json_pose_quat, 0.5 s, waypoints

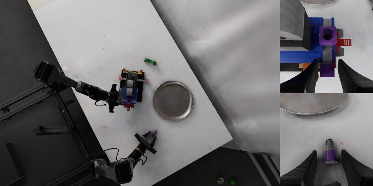R 359 -293 17, 82 29 -50, 32 -95 -2, 42. L 293 -17 115, 42 -29 -86, -57 -82 1, 34. Camera 310 -223 1442, 8 14 -99, 88 -48 0
{"right": {"position": [0.359, -0.293, 0.017], "rotation": [0.089, -0.855, -0.138, -0.491], "gripper": 0.042}, "left": {"position": [0.293, -0.017, 0.115], "rotation": [0.081, 0.921, -0.286, 0.252], "gripper": 0.034}}

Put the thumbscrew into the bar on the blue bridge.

{"right": {"position": [0.369, -0.292, 0.015], "rotation": [0.084, -0.852, -0.141, -0.497]}, "left": {"position": [0.281, -0.007, 0.136], "rotation": [0.079, 0.923, -0.285, 0.247]}}
